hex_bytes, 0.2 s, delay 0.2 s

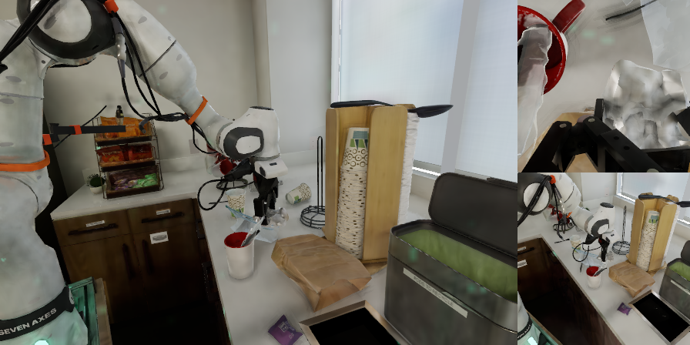R 6 359 747, -1 99 12, 41 -11 91, 71. Camera 496, -2 27 96, 100 6 0

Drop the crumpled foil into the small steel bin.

6D47847467B47C18C3A40
